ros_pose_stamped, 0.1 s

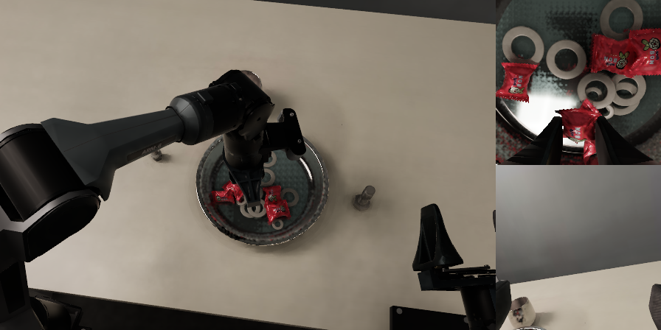R 180 -257 249, 98 20 4, 20 -93 -31, 100. L 283 25 60, -1 0 -100, -95 -32 1, 24. Camera -13 -19 741, 42 6 -91, 13 -99 0
right_pose: {position: {x: 0.1803, y: -0.2571, z: 0.2485}, orientation: {x: -0.691, y: 0.038, z: -0.698, w: 0.185}}
right_gripper: {position: 0.0998}
left_pose: {position: {x: 0.2834, y: 0.0252, z: 0.0595}, orientation: {x: 0.811, y: -0.585, z: -0.002, w: 0.003}}
left_gripper: {position: 0.0235}

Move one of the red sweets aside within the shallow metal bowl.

right_pose: {position: {x: 0.1803, y: -0.2572, z: 0.2487}, orientation: {x: -0.691, y: 0.038, z: -0.698, w: 0.184}}
left_pose: {position: {x: 0.3072, y: 0.0441, z: 0.0581}, orientation: {x: 0.820, y: -0.572, z: -0.002, w: 0.003}}
left_gripper: {position: 0.0084}
